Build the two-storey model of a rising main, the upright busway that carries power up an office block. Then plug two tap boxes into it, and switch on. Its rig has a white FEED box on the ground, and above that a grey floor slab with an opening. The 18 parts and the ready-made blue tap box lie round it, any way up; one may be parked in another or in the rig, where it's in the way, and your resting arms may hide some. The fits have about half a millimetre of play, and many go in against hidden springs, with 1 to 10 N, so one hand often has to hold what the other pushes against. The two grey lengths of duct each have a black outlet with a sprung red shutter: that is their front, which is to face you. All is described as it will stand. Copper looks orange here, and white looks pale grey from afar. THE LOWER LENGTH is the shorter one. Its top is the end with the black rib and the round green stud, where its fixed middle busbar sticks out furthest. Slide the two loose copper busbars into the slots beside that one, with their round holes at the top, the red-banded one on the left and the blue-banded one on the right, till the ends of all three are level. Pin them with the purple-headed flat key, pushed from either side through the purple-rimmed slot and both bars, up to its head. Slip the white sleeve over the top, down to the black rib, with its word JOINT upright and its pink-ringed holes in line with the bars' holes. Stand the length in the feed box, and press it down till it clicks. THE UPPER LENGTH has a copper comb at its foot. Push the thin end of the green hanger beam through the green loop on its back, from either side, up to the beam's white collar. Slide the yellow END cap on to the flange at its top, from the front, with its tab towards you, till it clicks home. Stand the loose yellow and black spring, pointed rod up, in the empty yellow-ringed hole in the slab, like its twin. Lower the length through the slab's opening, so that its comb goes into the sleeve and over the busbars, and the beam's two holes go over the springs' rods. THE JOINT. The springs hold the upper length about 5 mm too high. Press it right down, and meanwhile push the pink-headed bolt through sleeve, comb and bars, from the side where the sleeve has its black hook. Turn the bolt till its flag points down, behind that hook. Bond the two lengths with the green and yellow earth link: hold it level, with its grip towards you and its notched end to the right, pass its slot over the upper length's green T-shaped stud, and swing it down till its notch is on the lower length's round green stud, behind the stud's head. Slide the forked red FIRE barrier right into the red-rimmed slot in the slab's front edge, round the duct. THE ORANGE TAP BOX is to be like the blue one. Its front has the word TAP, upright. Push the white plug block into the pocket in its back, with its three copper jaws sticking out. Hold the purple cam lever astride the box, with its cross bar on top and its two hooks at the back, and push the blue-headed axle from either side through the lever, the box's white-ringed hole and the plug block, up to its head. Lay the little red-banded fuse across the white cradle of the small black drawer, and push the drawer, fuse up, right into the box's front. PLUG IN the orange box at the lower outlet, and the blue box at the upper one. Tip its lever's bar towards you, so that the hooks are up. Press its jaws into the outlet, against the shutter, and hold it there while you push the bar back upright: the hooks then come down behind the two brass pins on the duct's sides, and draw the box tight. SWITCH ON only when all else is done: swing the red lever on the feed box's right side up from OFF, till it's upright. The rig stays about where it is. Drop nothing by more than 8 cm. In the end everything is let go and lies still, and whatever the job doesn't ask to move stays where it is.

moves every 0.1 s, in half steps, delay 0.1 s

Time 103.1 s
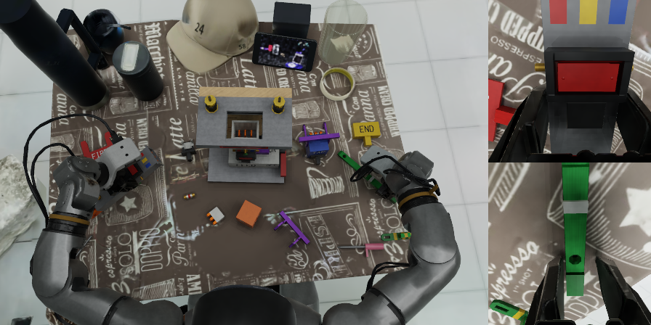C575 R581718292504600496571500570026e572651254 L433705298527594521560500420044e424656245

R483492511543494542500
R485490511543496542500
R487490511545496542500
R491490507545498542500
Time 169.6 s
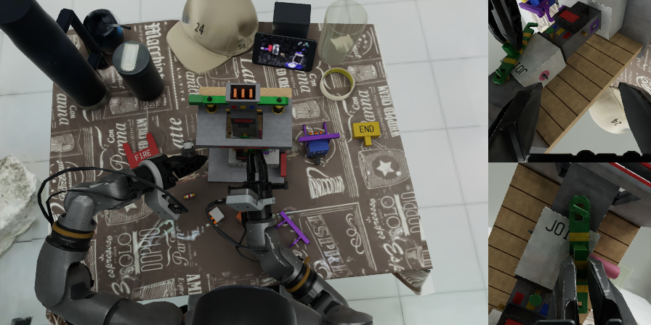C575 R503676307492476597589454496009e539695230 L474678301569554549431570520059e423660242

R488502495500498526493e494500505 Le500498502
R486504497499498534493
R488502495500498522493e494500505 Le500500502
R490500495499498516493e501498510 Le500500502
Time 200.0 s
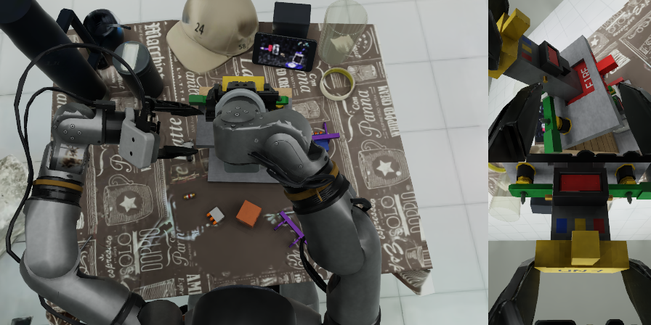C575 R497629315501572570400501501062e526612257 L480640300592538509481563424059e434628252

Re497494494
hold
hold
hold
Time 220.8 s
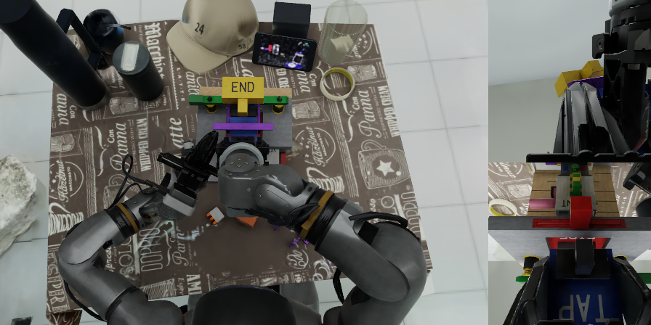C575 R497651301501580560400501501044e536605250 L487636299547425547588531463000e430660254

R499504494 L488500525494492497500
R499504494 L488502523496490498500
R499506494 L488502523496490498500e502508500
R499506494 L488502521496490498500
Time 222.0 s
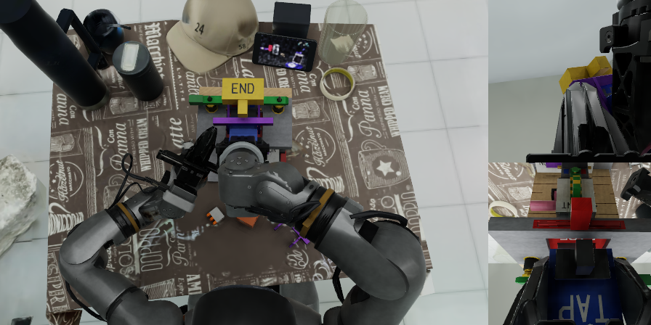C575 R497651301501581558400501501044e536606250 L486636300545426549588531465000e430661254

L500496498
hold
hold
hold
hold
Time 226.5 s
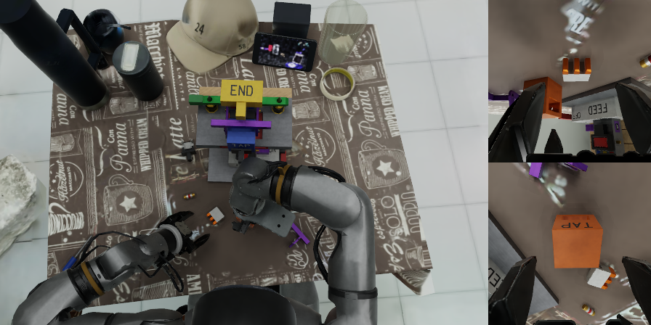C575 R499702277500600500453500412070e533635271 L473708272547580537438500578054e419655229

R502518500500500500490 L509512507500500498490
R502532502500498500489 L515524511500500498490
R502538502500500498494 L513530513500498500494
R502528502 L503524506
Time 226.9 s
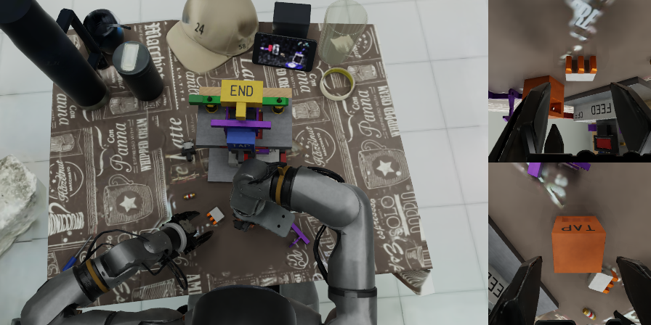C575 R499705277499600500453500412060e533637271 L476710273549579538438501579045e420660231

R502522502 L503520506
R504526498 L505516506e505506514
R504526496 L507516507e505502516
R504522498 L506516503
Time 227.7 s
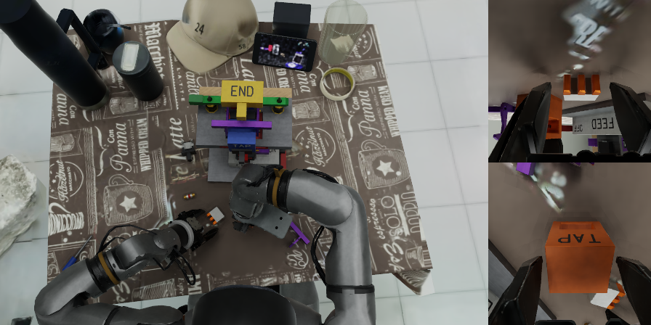C575 R499711278500600500453500412060e532642272 L478716275548579537438501578045e422664234

R504512500 L506506505e501494512
R504508500 L502504502e499486512
R504506500500500500460 L502502498500500498460
R504506498500500500460 L505504494498500498460
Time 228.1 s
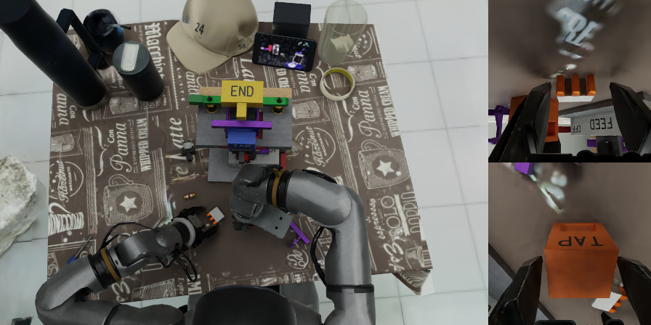C575 R499712278500600501453500412060e532643272 L478716277547579539438498578045e422664236

R504506498500500500460 L502500498498500498470
R506504499498500498460 L500500498498500500472
R504504498498500498460 L500500500500500500472
R504504498500500498460 L500500500500500500472
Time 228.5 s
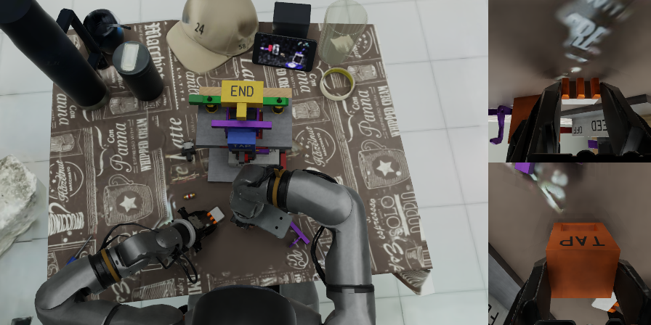C575 R499712278499600501453500412044e532643272 L478717276548579538438500578029e422664236

R504504498
R504504496
R504504496
R502504496
R502504496
R504504498
R504504498
R502504496
R502484496 L500480500
R502464496 L500460500498498498490
R502450480495500506490 L506450499490488481490
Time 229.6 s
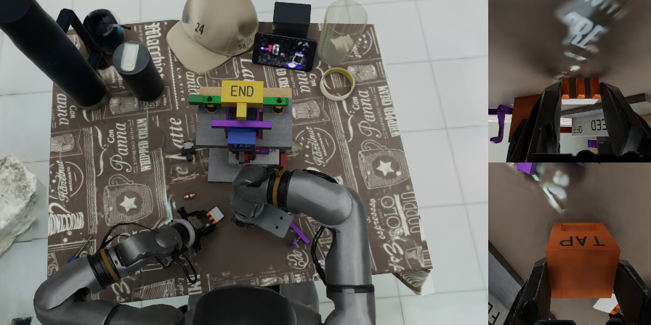C575 R499711278500600501453501412044e533642272 L478715276547580538438500578029e422662236

R499450464495502512490 L510452499481476466490
R493444441492500521490 L514448501470462451490
R488438427492500527490 L518442504463452443490
R491424419491496537490 L522436506455444438490
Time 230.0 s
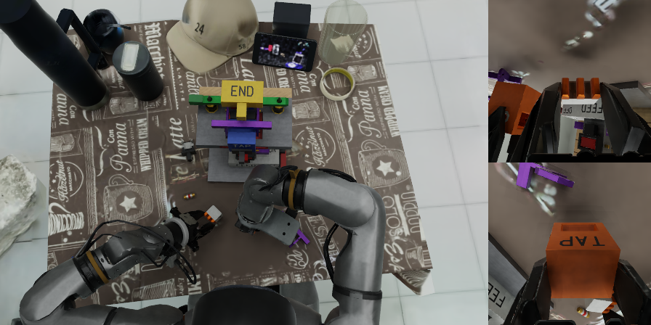C575 R500702273493600499452496412044e540636270 L478707275556575535428522566029e420656233

R489414415490492545490 L523434508451440436490
R494410431493482554490 L523434508445440437490
R497410448497476560490 L521438508439440438490
R505428488503468552490 L522440506435442442490
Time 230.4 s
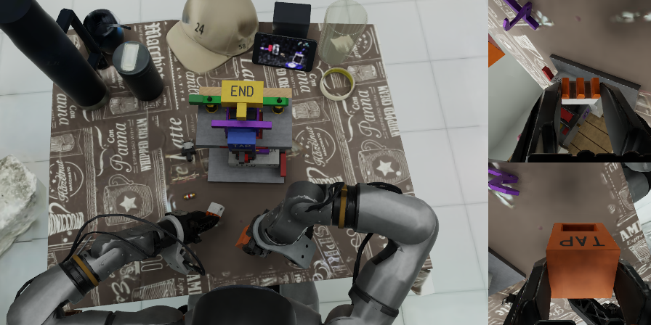C575 R501688261465594494458479412044e556632264 L481697275568564535427563525029e420650231

R509444515508464543490 L520442506430444446490
R510464541512468529490 L520444506426450447490
R513474561514476521490 L522444506422454445490
R511484561513482513490 L522446504418460447490
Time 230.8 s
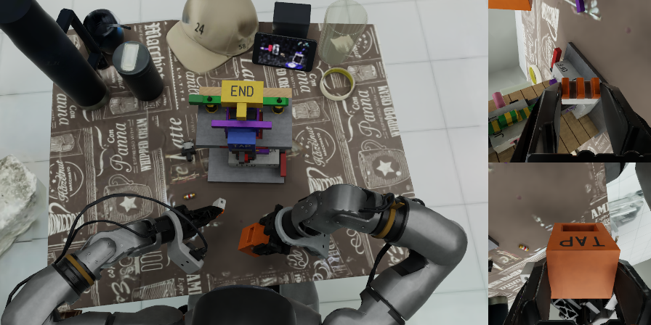C575 R503680262445582485482470406044e566638259 L484689276575557533450582472029e420647230

R507490557513488509490 L522446502416466445490
R505492539509492507490 L520448502414472444490
R500494524506496505490 L520452502413478442490
R497496512 L520452502415486440490e501550514
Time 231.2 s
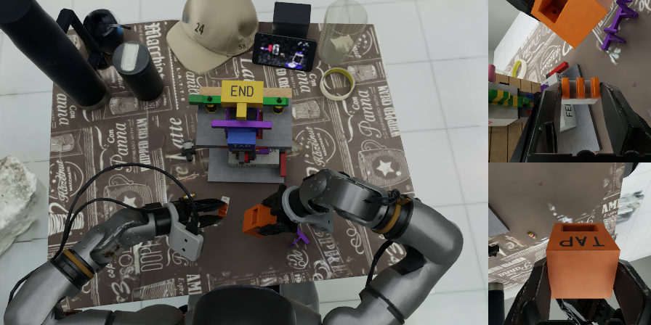C575 R504679270442580485490474404044e567641259 L487682276584548524480569431029e420648231

R497498506 L518454504415492438490e503556514
R498496502 L516452505421498437490
R498496502e503486494 L516452505425504435490
R498496502e503486494 L516460501428510431490
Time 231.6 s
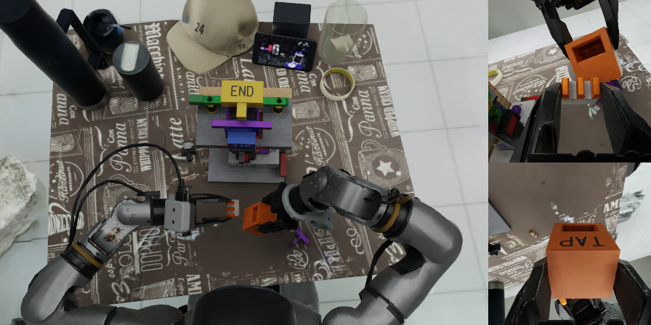C575 R504679271442580485490475404044e567641259 L491674275598519507503522402029e421659235

R498496500 L514464503432512428490
R496498498 L510474503447512437490
R498496500 L506484503458510448490
R498496500 L502492502475506468490
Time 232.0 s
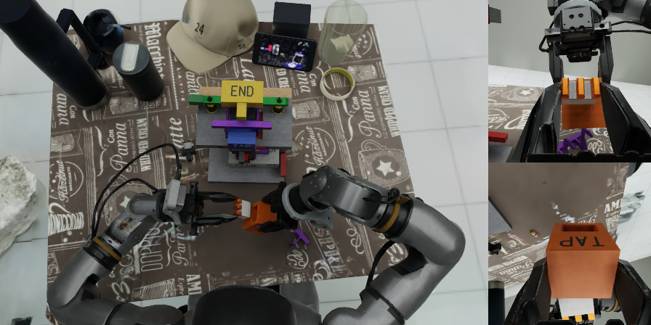C575 R504679271442580485490475404044e567639259 L495670275598480500497483402029e424670237

L500492502486504481490e512528497
L498494502495502492490e508518497
L498490502
L498492502
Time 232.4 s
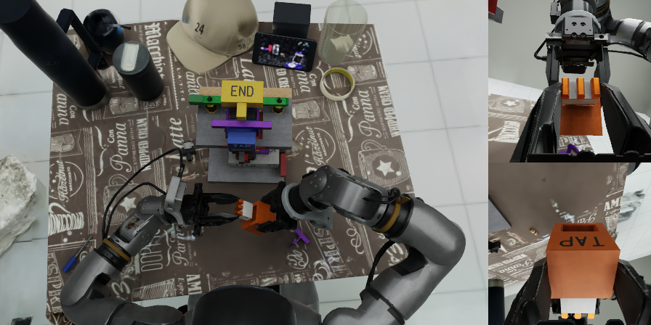C575 R504679271442580485491475404044e567639259 L495670275595470500492473404029e427675237

L500492502
L500492502
L500494500
L500496500
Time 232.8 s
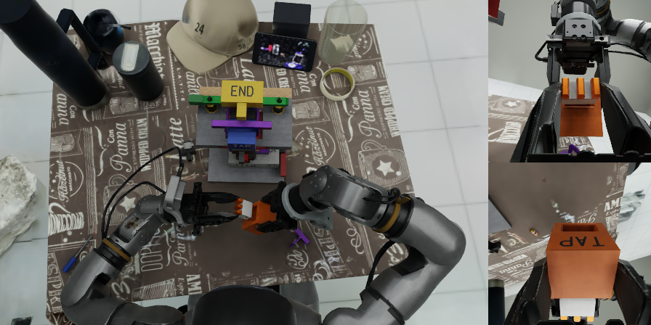C575 R504679271442580485490475404044e567639259 L495669275595469500492474404029e427675237

hold
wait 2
L504502498502502504490
L508506497503504508490
L506508497501502508490
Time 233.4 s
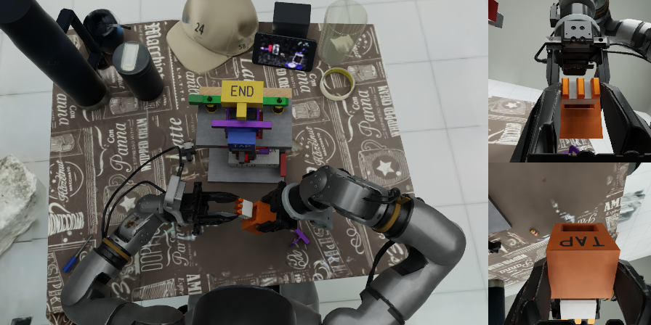C575 R504679271442580485490475404044e567639259 L495669275595470499491475404029e427675237

L504508496
L502506498500500504490
L502506498
L500506500
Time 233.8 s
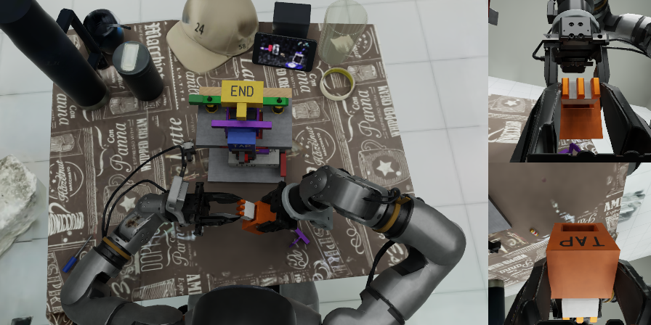C575 R504679271442580485490475404044e567639259 L496669275596472498491476403029e427674238

L500506500
hold
hold
hold
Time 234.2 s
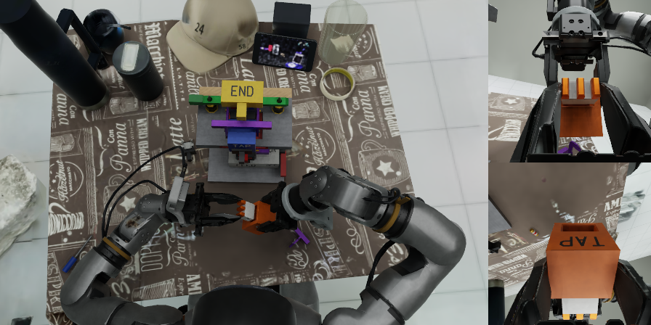C575 R504679271442580485490475404044e567639259 L496670275596473498491476403029e427674238

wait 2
L502502500500500498490
L502504500498500496490
L504504500
L504502498
L504502496
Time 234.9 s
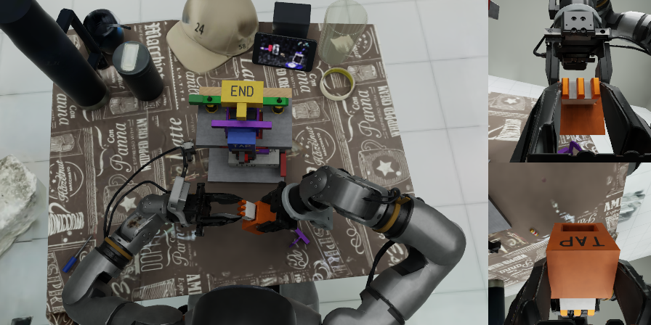C575 R504679271442580485490475404044e567639259 L496671275596472499491475404029e427675238

L504502496
L508504497
L510506495
L508506495
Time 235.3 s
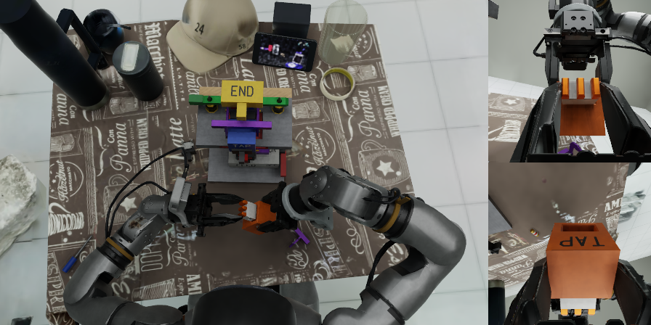C575 R504679271442580485490475404044e567639259 L497671275596471499491475404029e428676238

L510506495
L512508495
L514510495
L510508497
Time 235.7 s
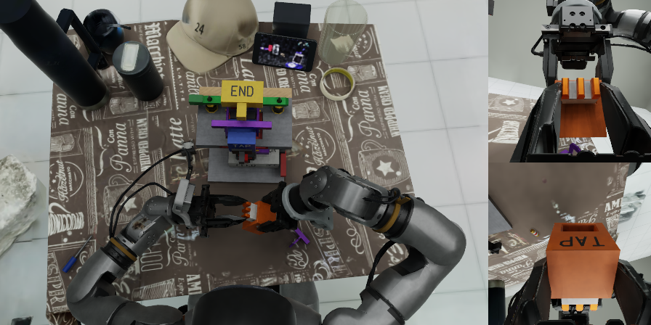C575 R504679271442580485490475404044e567639259 L499672274596471498491475403029e428677238

L510508497
L510508497
L512508495
L508506497
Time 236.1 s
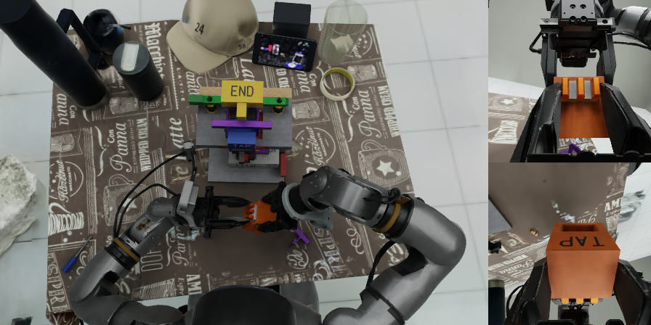C575 R504679271442580485490475404044e567639259 L500673274596471498491475404029e429678238

L506504497
L504502498
L502502498
L502502498
L502502498
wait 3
R500502502 L500500498500500500514
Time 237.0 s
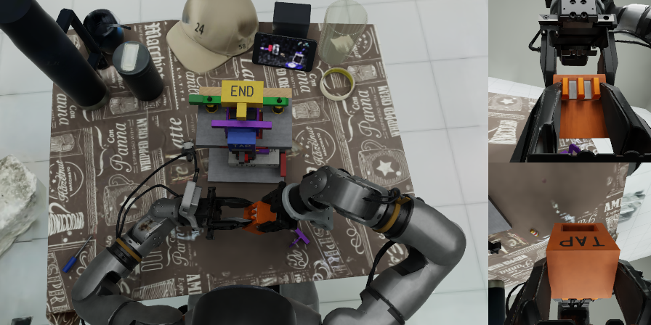C575 R504679271442580485490475404044e567639259 L501673273596471498491475404029e430679238

R498502502502500502490 L500500498500500500509
L500500500500500500506
hold
L482504500
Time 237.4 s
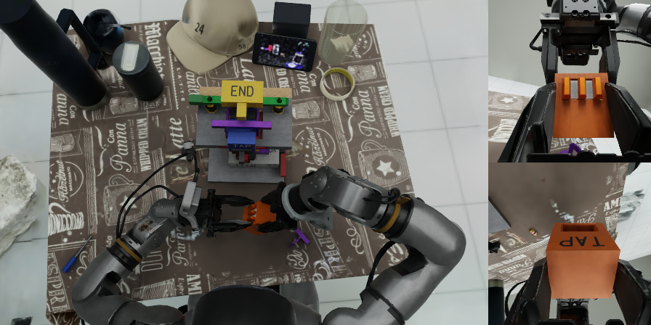C575 R504679271441580485491475404044e567639259 L501674273596471499491475404037e430679238

L466508499
L470508501
R504504500 L484498505
R523516510495510490490 L494494505
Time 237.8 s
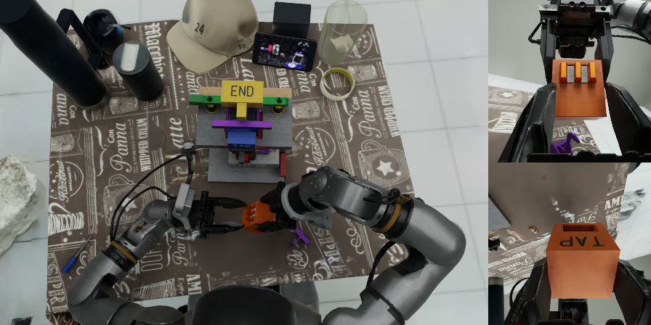C575 R503679271441579486491476403044e567639259 L498676273596472498490474404037e428678237

R542528522490520479490 L495494506
R571544536486532471490 L497496506
R591548542487536467490 L498496504
R608552546489538463490e512480483
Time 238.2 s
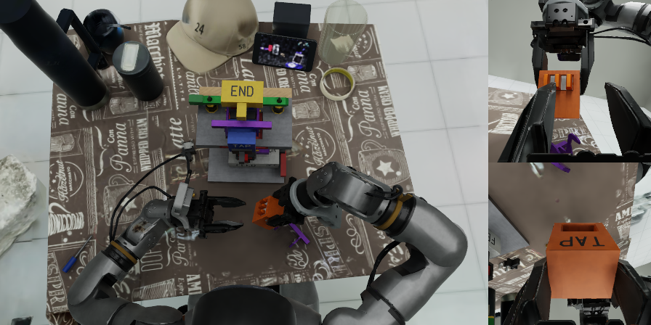C575 R511683275448585488477473407044e568639258 L497675273596472498491475404037e428678237

R619558544490540459490e507478485
R627560541494540457490
R629560535494538457490
R631556536500536456490
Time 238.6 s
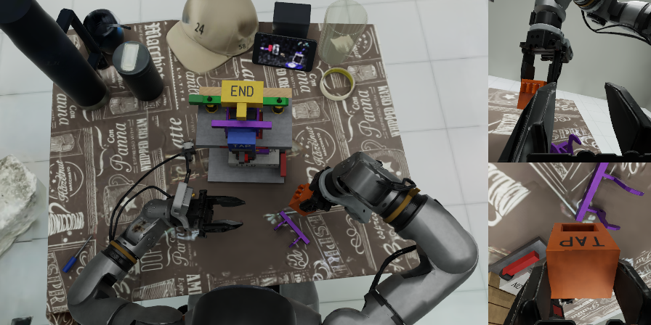C575 R531692283467594494450478416044e569636255 L497675273596471499491475404037e428678237

R634556532500534456490
R620556525504532458490
R609558518501528460490
R570556508500518474490
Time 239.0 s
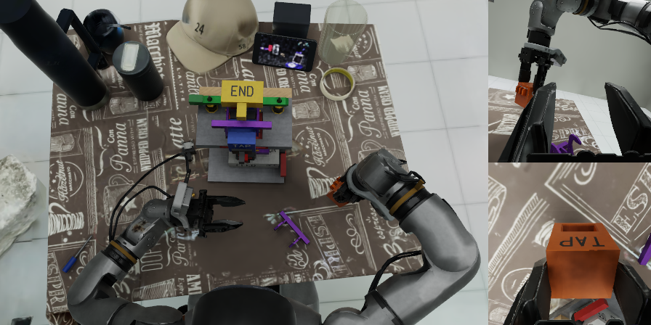C575 R551702289490599500431493428044e569636255 L497675273596471499491475404037e428678237

R542554504501510484490
R522540502501506490490e491504511
R508528501e487496513
R506516499
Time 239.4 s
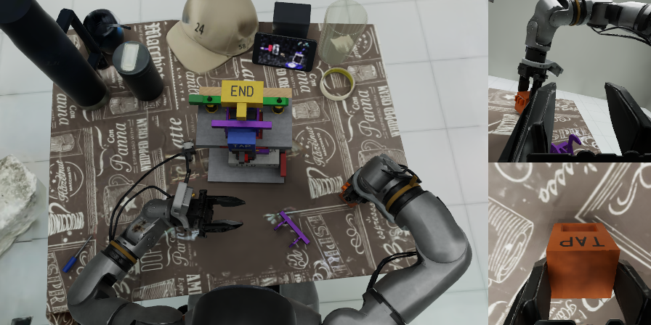C575 R558710290499600501427500432044e569639257 L497675273596471498491475404037e428678237

R511514493
R506506497
R504504496
R506504495498502498514e490484505
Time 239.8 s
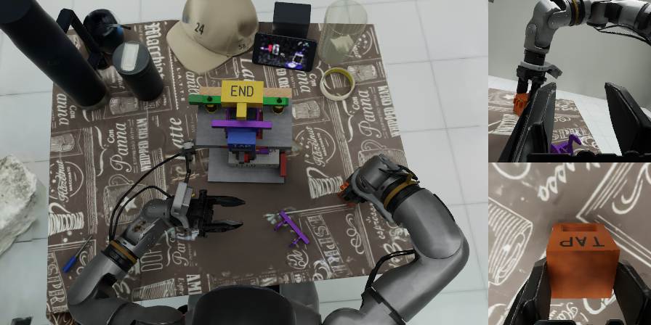C575 R558712290499600501426500432044e567639258 L497675273596471498491475404037e428678237

R506502495498502498514e490482505
R506504495498502500511
R507506493
hold
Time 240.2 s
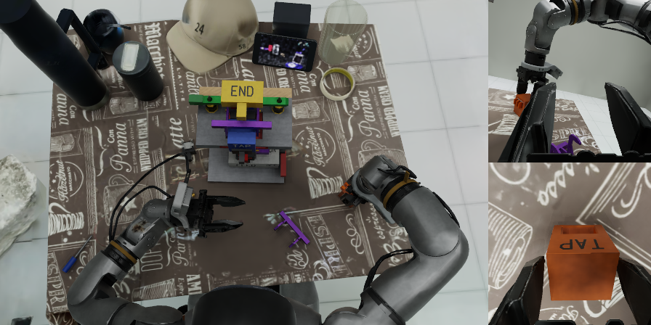C575 R558712289499600501426500433056e566637258 L497675273596471498491475404037e428678237

R502498502
R500496502
R498498502
R498498502
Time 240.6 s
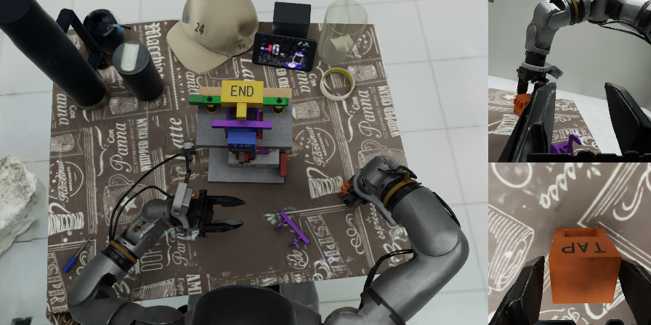C575 R559712289500600501426500433056e566637258 L497675273596471498491475404037e428678237

hold
hold
hold
hold
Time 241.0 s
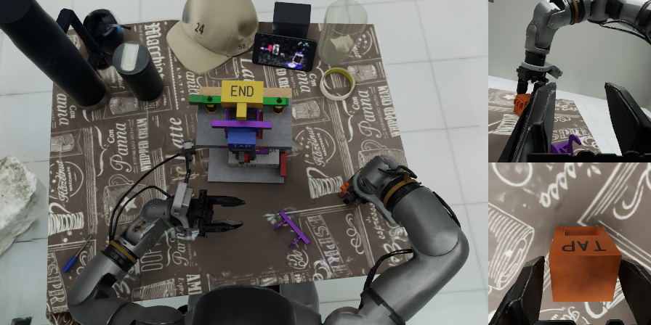C575 R559712290500600501426500433056e566636258 L497675273596471498491475404037e428678237

R500484502500500500522 L499500508517498512511
R498466502500500500522 L499500516532494523511
R485454511503510510511 L493500530553496541506
R474452518504520520500 L487498539564500552500
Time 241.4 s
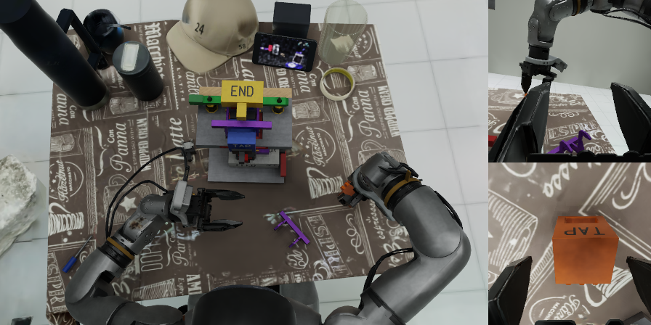C575 R558708291499600502426501433077e566635258 L497674275598480497494487401047e428675239

R447448532509542535500 L466508549569506564500
R428440542512560543500 L445522555566506574500
R423450533506572541500 L415548557555500583500
R426458522499576536500 L393566553547494586500
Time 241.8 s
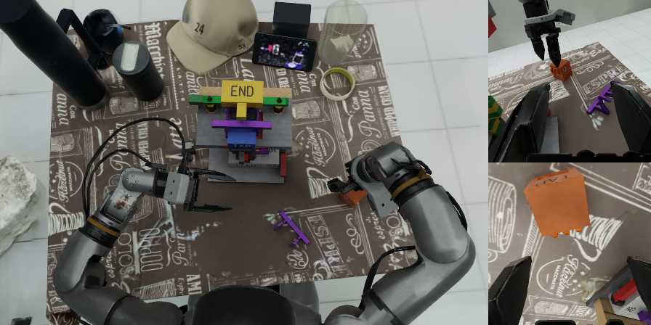C575 R550700296482598510412489455078e566633257 L490675283597522492486526404047e426666245

R433474504489574531500 L378580542539486584500
R438484493481572529500 L375582531533482579500
R448496475468576521500 L372580519532482575500
R449504463456580518500 L370576513532482573500e482474452
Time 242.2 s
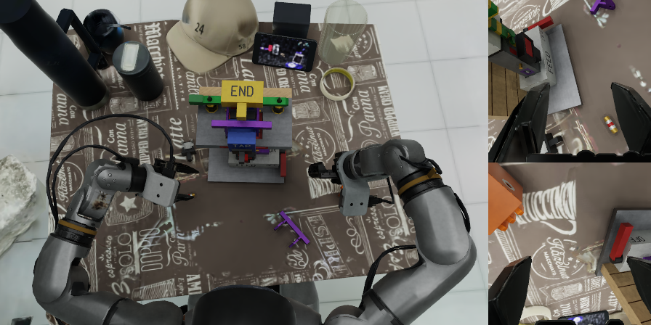C575 R540696298474595516403475493078e566633257 L472686289578562507477538410047e423658243

R449512443440578517500 L367568503534488571500e485468446
R452518430430574516500 L365554502538490572500
R451524413422564515500 L363540500542500574500
R452524403418556515500 L364536492542508574500
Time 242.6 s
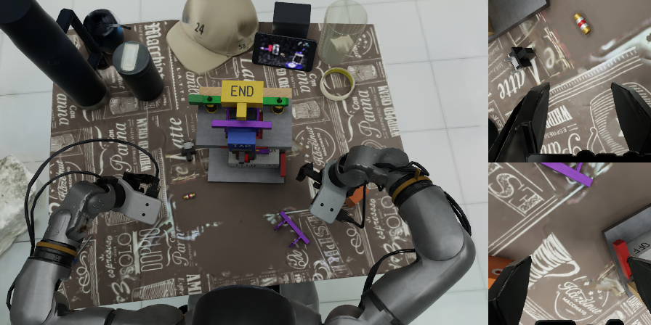C575 R533698290472596499414475544078e566632257 L448699289542587526468542415047e420651233

R456524406424542517500 L363528484542520574500
R463522413432532518500 L360526474542530576500
R476512448459518512500 L365518464538548574500
R486502477481508506500 L365514454534562573500
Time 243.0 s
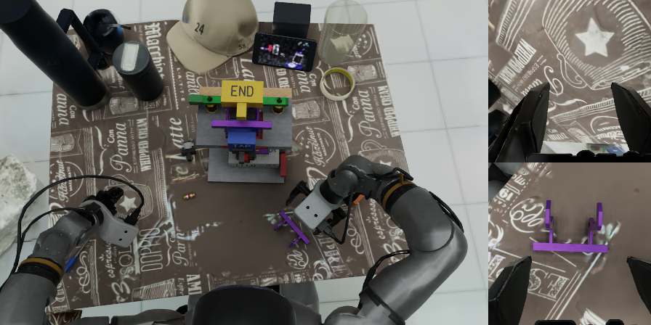C575 R526703273458584465433498574078e565636259 L423705285504587550437540434047e422636228

R493496493496502504500 L381510439523578562500
R495498494e506508495 L392508428513588555500
R494498495 L411506414500596544500
R494496497 L426508403489598535500
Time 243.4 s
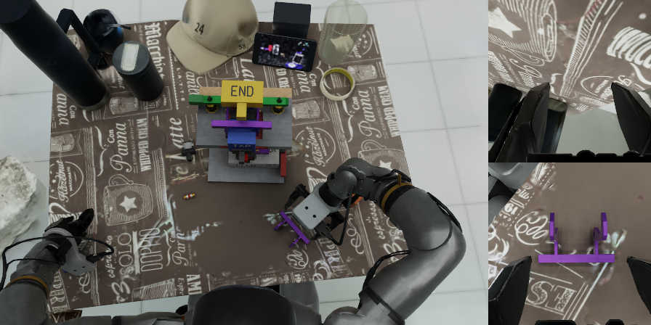C575 R525703272456582462435500576078e565637259 L407707277502578563408526471047e424634228

R498498500 L441512390480592524500
L450510385476584518500
L458506380480574518500
L462504378488566519500
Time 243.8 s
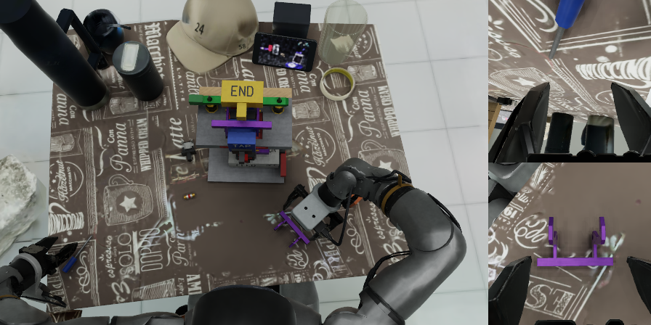C575 R524703272455581462435500576078e566638259 L399709260530580552406515530047e420644225

L470498401506550523500
L474492429522534524500
L479486460516520519500
L483488482507510515500
